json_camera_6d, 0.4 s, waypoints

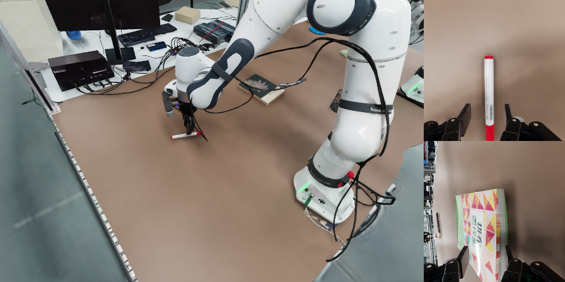R 1182 -651 1634, -84 51 17, 43 45 78, 50. L -103 -55 984, -8 65 76, -28 -74 61, 46. Camera 773, 8 -65 -76
{"right": {"position": [1.182, -0.651, 1.634], "rotation": [-0.323, -0.734, 0.598, 0.427, 0.450, 0.784], "gripper": 0.050}, "left": {"position": [-0.103, -0.055, 0.984], "rotation": [-0.957, 0.159, -0.244, -0.278, -0.744, 0.607], "gripper": 0.046}}

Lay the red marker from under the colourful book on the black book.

{"right": {"position": [1.212, -0.690, 1.600], "rotation": [-0.323, -0.736, 0.595, 0.475, 0.418, 0.775], "gripper": 0.052}, "left": {"position": [-0.109, -0.030, 1.014], "rotation": [-0.958, 0.160, -0.239, -0.275, -0.749, 0.602], "gripper": 0.046}}
